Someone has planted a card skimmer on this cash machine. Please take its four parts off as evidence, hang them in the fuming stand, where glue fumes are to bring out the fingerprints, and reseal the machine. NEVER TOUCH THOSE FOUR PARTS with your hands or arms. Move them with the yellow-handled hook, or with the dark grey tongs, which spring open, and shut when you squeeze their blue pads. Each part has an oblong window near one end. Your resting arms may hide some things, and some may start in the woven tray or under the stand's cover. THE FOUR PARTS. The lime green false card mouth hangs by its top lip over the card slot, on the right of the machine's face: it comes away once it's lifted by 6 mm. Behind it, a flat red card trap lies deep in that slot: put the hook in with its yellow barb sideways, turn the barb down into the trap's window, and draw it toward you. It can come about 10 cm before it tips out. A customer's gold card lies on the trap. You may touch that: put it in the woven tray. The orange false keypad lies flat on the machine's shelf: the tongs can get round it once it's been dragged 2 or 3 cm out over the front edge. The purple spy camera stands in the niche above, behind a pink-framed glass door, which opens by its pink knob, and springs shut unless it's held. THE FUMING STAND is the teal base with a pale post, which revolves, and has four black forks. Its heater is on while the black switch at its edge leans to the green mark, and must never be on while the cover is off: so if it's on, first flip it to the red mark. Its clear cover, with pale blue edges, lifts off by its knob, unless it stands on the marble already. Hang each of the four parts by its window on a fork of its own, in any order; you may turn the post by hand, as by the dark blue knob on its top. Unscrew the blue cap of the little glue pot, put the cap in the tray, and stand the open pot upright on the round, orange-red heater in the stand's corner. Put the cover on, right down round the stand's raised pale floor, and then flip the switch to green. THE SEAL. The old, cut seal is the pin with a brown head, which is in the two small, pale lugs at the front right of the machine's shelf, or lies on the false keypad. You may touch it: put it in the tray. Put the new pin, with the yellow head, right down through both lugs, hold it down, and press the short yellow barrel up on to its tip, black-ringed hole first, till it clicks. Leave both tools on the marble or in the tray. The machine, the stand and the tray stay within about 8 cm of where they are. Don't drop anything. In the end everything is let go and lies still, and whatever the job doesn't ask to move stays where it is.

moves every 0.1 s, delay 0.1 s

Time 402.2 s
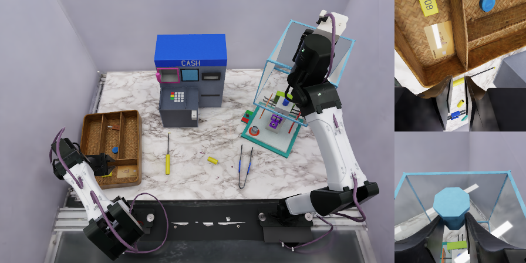C560 R590621394551504586586500449026 L418713339499590543499457590014

R501497498
R501497498
R501504498
R502512498500499501490
R502519498
R503523497498499501490
R503513495
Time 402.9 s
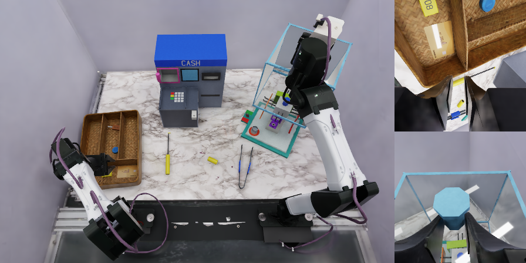C560 R590626395551506586586499449026 L418713339499590543499457590014

R503501494502499502490
R502493494504499502490
R502491493505499503490
R502508494504499502490
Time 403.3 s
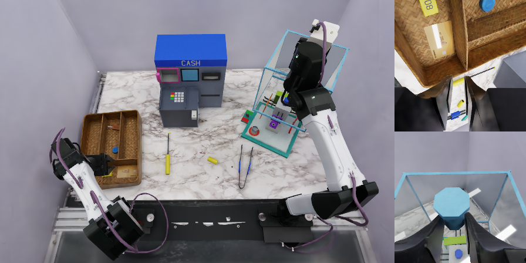C560 R591630395551507586586497449026 L418713339499590543499457590014

R502525494503499502490
R501526495
R501531499
R500531502
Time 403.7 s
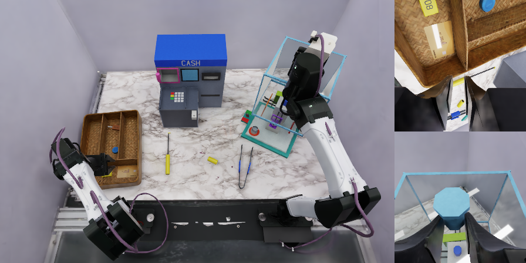C560 R591638393551508586586497449026 L418713339499590543499457590014

R500521500504499502490
R501524499503499502490
R501524499504499501490
R501516498506499502490
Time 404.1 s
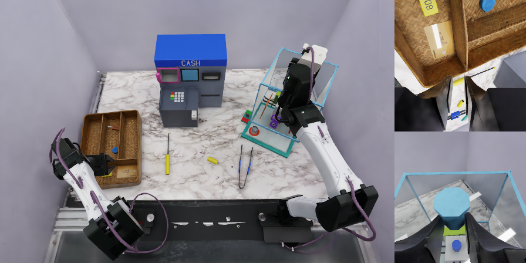C560 R591648394550509586586497450026 L418713339499590543499457590014

R501523498504500502490
R501526500504500501490
R501518500505500502490
R501521499504500501490
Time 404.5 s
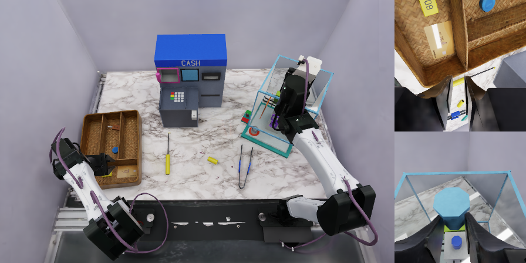C560 R591658393550508586586498450026 L418713339499590543499457590014

R501519500504500501490
R501518500505500502490
R501512499504500501490
R501509499503500501490
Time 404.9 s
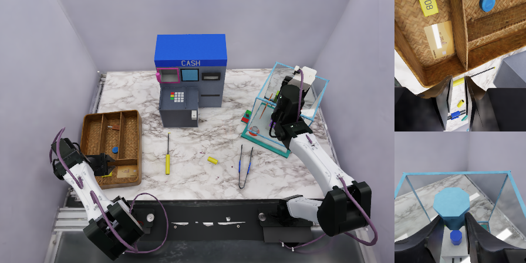C560 R591667393550508586586498450026 L418713339499590543499457590014

R501506500504500501490
R501507500503500501490
R501509500
R501510500
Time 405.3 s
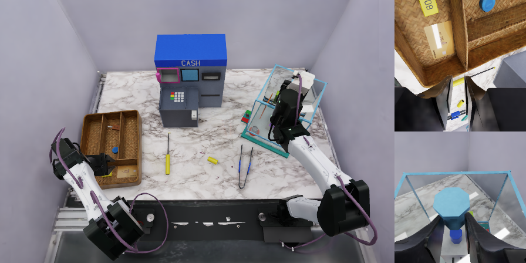C560 R591670393550506586586500450026 L418713339499590543499457590014

R501510500
R500510501
R500511501
R500509501
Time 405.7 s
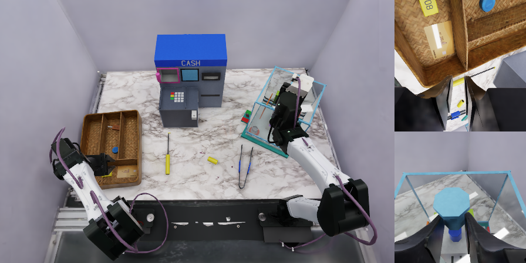C560 R591672393550506586586500450026 L418713339499590543499457590014

R500507502
R500506502
R500505502
R500506502
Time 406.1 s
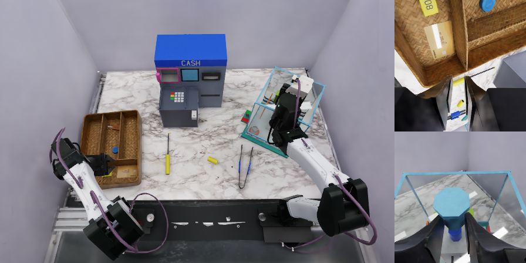C560 R591672393550505586586501450026 L418713339499590543499457590014

R500506502
R500507502
R500506502
R500505502
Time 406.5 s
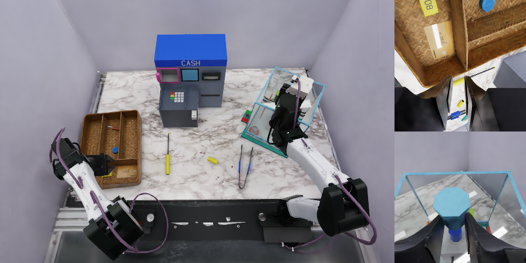C560 R591673393550505586586501450026 L418713339499590543499457590014

R500504501
hold
hold
hold
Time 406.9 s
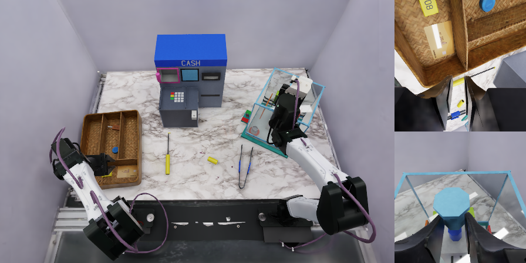C560 R591674393550506586586500449026 L418713339499590543499457590014

hold
R500504501
R500508502
R499512502
R499513503
R499509502
R499506502
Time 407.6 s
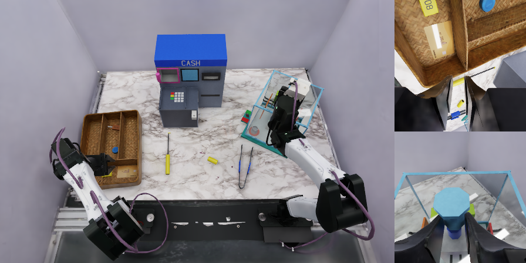C560 R591678393550507586586499449026 L418713339499590543499457590014

R499504501
R500504501
R500506501
R499507500
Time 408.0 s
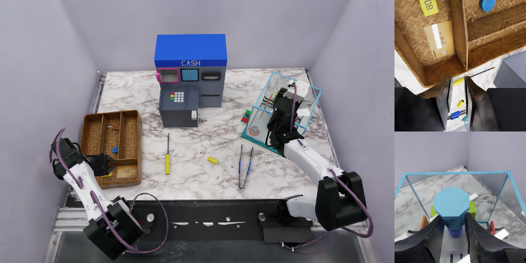C560 R591680394550506586586500450026 L418713339499590543499457590014

R500506500
R499506500
R499507500
R499507501
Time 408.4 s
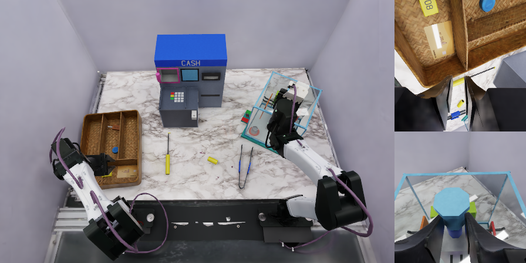C560 R591680394550505586586500450026 L418713339499590543499457590014

R499507501
R499507500
R499507500
R499506500
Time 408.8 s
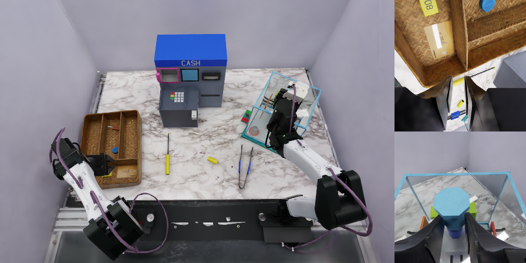C560 R591680394550504586586500450026 L418713339499590543499457590014

R499506500
R499506500
R499506500
R500506500
R500506500
R500506500
R499506500
R499506500
R500505500
R500505500
R500505499
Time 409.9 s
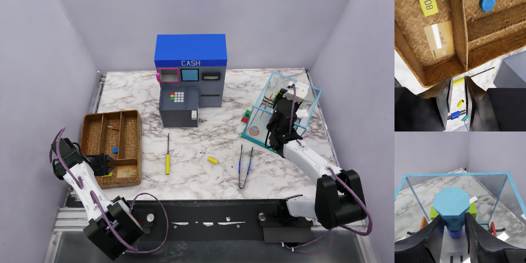C560 R591680394550504586586501449026 L418713339499590543499457590014

R499505499
R500505499
R500505499
R500505499
R500505499
R500505499
R500505499
R500503499499500500514
R500502499499500500507
R501501498500500500539
R501501498496500495529
R502503497494500492523
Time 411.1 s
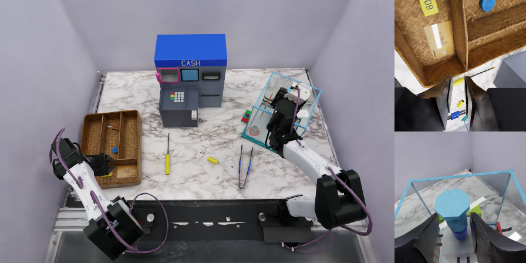C560 R591679394550502586586511450052 L418713339499590543499457590014

R503506496491500490500
R504506496491500490500
R504506496491500490500
R503506496491500490500
R503506496491500490500
R503506496491500490500
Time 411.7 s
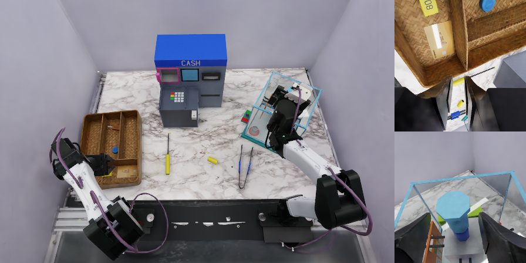C560 R591679394550502586586512450064 L418713339499590543499457590014

R503505497493500492500
R502503498495500494500
R501501499497500496500
hold
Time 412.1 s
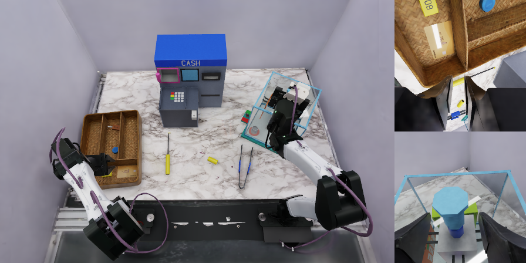C560 R591680394550504586586503450064 L418713339499590543499457590014

hold
hold
hold
hold
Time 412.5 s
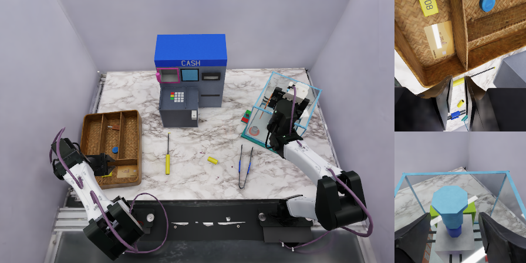C560 R591680393550504586586500450064 L418713339499590543499457590014

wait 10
R497493497 L500501500499503501500
R494488493 L500501500499506502500
R491483489 L499501500499508502500
R489478488500500499500 L499501500500510503500
R489476488 L499500501500511503500
R491476488 L499498502501511503500
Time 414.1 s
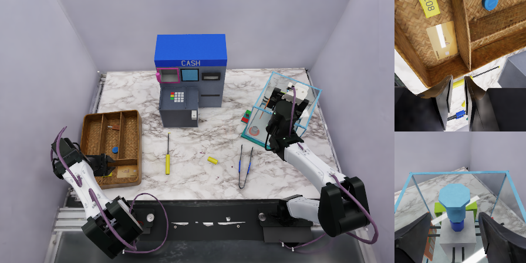C560 R588677391549504587587501451064 L418714338501591541505459591014

R488482491498501498500 L498498502501512503500
R485487493496501498500 L498497503502512503500
R482491496495500497494 L498495504502513503500
R480494497495500496494 L498495505502513503500
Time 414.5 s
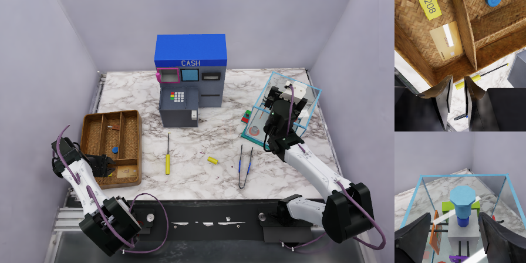C560 R584672388548504588588501452063 L418716337503592539514461591014

R478496498495500495491 L498495505503514504500
R475498499494500495500 L498495504503514504500
R467500501492500493488 L499496504503517504500
R461501501491499492490 L498496504502519504500
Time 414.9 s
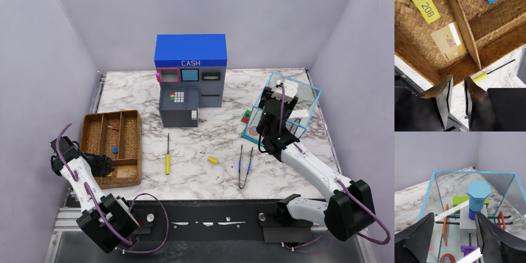C560 R576671387546506589589498454053 L418716337505592539525461589014

R457503501490499491493 L498496505502520504500
R471504501491501492500 L499495504502516503500
R472504500491501492490 L499495504503516503500
R471504500491501492490 L499496503502517503500
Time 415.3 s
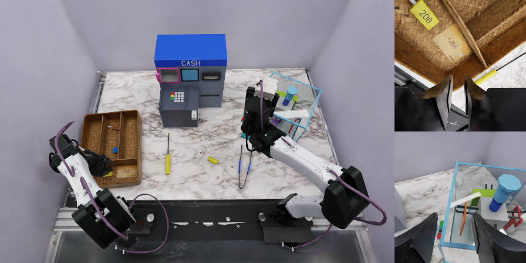C560 R563672388542510590591491459044 L417717337507592538539463584014

R461504500491500492493 L500497503502520504500
R468505500493500493500 L500497502502516503500
R470509500491500492491 L502497502502518503505
R471511499490500491491 L502496503502520503505
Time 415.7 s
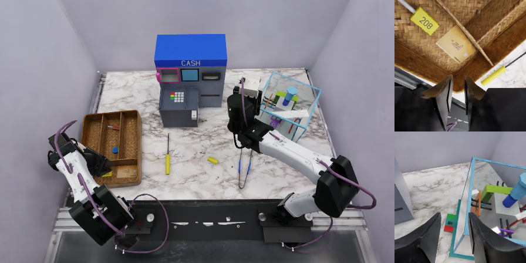C560 R551672389540513591591483463035 L416717336509593537551464578015

R467508500491500491493 L502496503501521503500
R464519499488498489491 L501497503501524503500
R469529499485498486492 L502498502501527504500
R480539500482498484490 L501498502501530504500
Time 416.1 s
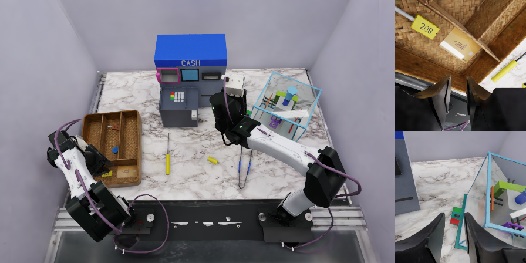C560 R540675390537519591591475468022 L415718336511593534565467568019

R488545500480498483495 L502499502501531505500
R498550498480497483492 L501498502501531505500
R502551498480496484495 L502498502501529505500
R503543499483497487500 L501498501500525504500
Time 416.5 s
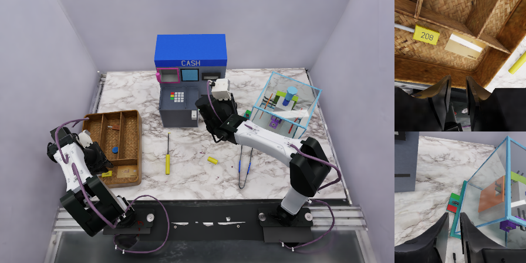C560 R536688390538529588587458476013 L414719336515594531582471549019

R506545500483497487500 L501498501500523504500
R509550500482497486500 L500499500500523504500
R510548501483497486500 L500499499500521504500
R513551501482496484500 L499499499499523504505
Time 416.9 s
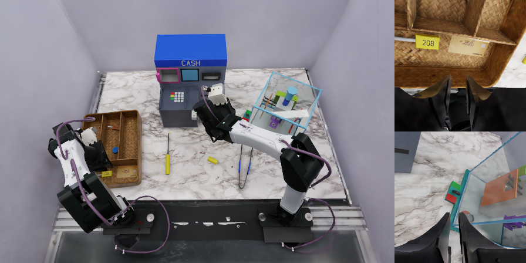C560 R537699390538537585584448485011 L414719336517594528592474531019

R515554500481495482500 L499499499499524505505
R515547500484495484500 L498499499499522505500
R516546503485495484495 L498500499499523505500
R516543506486495485500 L497500498498525506500
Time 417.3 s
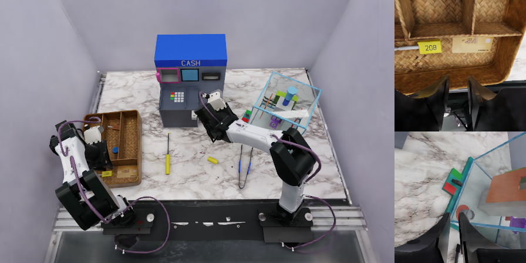C560 R540712390541545580577437496010 L413720336518595525597478512023

R517542510487494484500 L497500499498529507500
R519544511487494483500 L497500498498530507500
R520542512487492481505 L497500498498531507500
R519538515488491480505 L496500498498531507500
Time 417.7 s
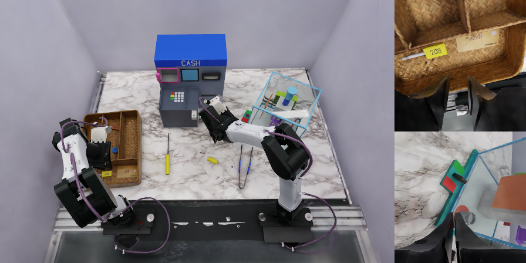C560 R545723393543549576569428507002 L412721336518596520598484488023

R517530517488489480500 L496500498498531507500
R516524518489488479500 L496500497497531507500
R511516513492490484500 L497499497498523506500
R510513512492490484500 L497499498498521505505
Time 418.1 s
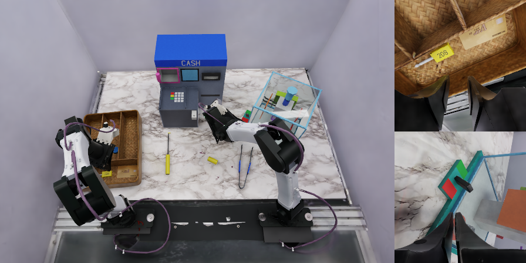C560 R551731397545549574555419520003 L410722335516597515592490463023

R509512511492491485500 L497499498498520504505
R510513511492491485500 L498499497497519504500
R509513508493494488500 L500499497497515503500
R506511504495496491500 L499500497497518504500
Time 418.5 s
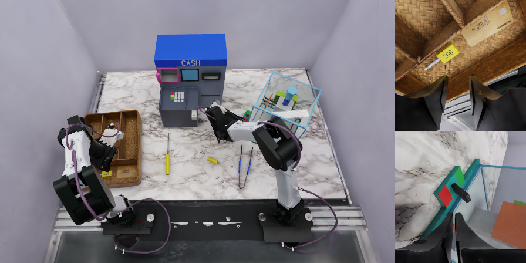C560 R553732401545548575544415529003 L409722335514598512585494448028

R504509501496497494500 L499501497497522505500
R502508500497498496500 L498502496497527506500
R502508500497498497500 L498502496496530506500
R503508499497499497500 L498503494496531507500
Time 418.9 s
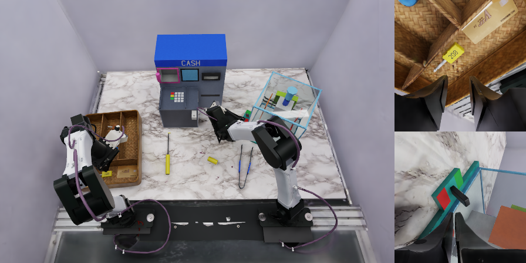C560 R553733401545548575540414532003 L407722336511599510574498433028

R503508499498499497500 L498504493495531507500
R503506499 L499505491495532507500
R503504499 L498505491495532507500
L498505492496532507505
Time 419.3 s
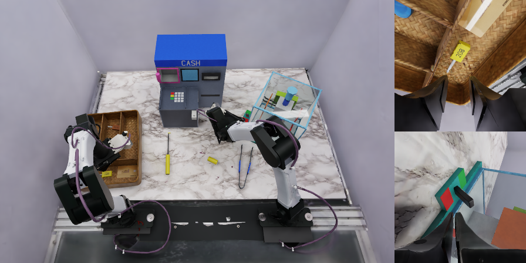C560 R554735401545549575537414534003 L406723337507600506553501415028

L498503493497532507505
L498503494498532508505
L497503495498532508500
L498502496498524506500
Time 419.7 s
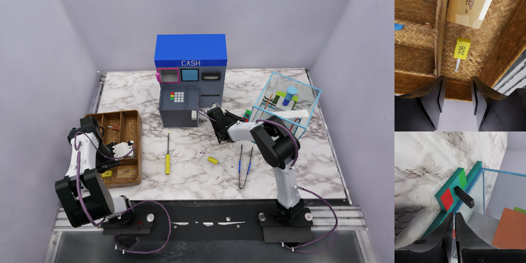C560 R554735401545549575537414534003 L404724336502600503527502404033

L498501497498516504500
L500501497498509502500
L501501496498505502500
L502501495498504501500
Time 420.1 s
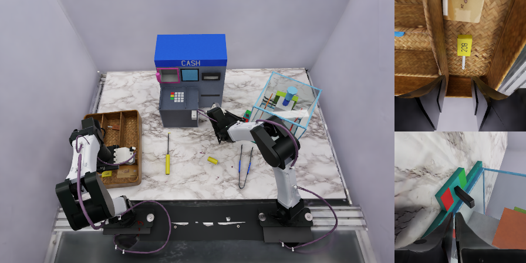C560 R554735401545549575537414534003 L403724337499600503513503401034

L502501495498503501500
L502501495
L501500495
L501500496
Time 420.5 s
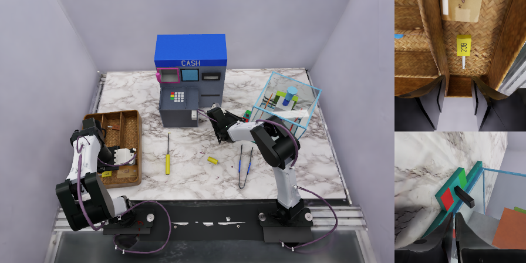C560 R554735401545549575537414534003 L403724336498600503511503401034

L501500497
L501501497
L501501497
L501501498
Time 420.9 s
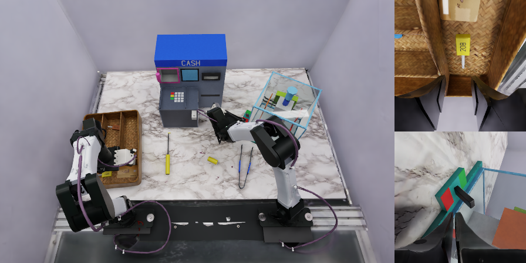C560 R554735401545549575537414534003 L403724336497600502510503401034

hold
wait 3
R503499504499499498500
R505499509498498496500
R508499513497496494500
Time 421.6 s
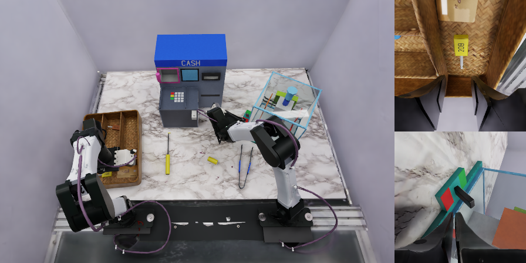C560 R554735401545549575537413534003 L403724336498600502510502401034

R508499517497495493500
R507500520497494492500
R504502521496493492500
R502502522496492492500
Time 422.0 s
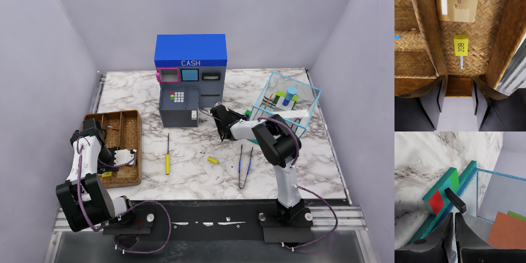C560 R559735404548547574530412537003 L403724336498600502510502401034

R501499524497492493500
R501495527498492494500
R502492529500493495500
R500491526501494497500
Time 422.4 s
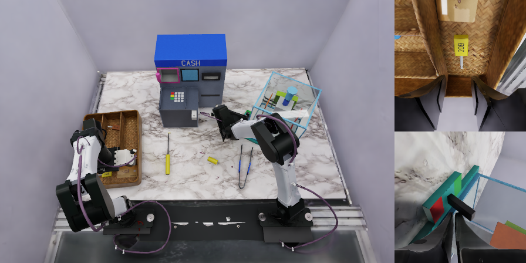C560 R561737407547548573520413545003 L403724336498600502510502401034

R498491522502496499500
R495492517503497500500
R494492515503497501500
R490493507505500505500
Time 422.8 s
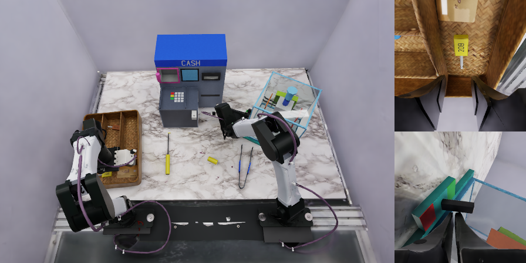C560 R562737409547548574516413546003 L403724336498600502510502401034

R486494498506503509500
R483495491507505512500
R483495486506506512500
R483494483505506511500
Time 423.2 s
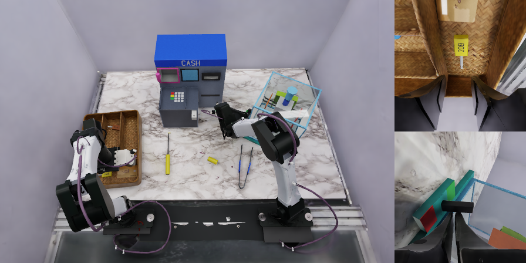C560 R561737409546548575522412542003 L403724336498600502510502401034

R488492486504505507500
R493489488504505506500
R496486489505505505500
R495485488505505505500
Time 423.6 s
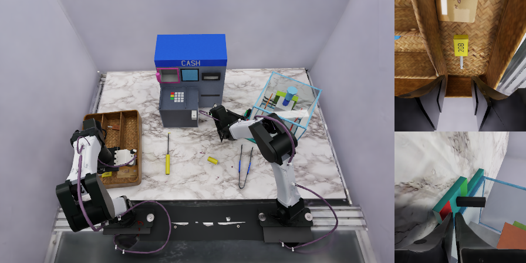C560 R557739406545550574530413540003 L403724336498600501510502401034

R493485487505504505500
R493486486504504505500
R495488486503504504500
R498489488502503503500
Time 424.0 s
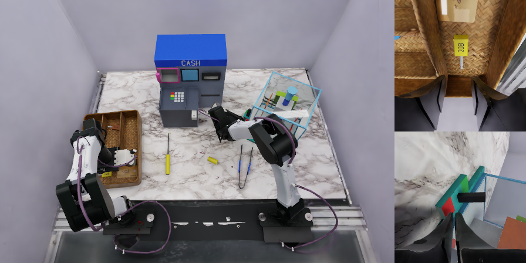C560 R555738404545549574535414536003 L403724336498600501510502401034

R500489490502503501500
R500488491
R500488492
R500488493
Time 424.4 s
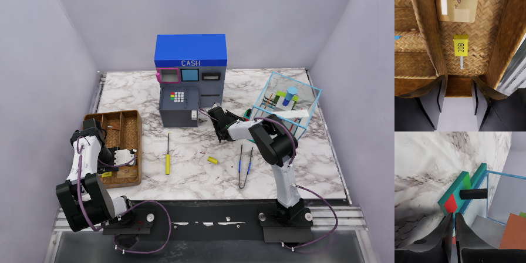C560 R555738403546550574538414535003 L403724336498600501510502401034

R500488493
R500489494
R500493496
R501498498
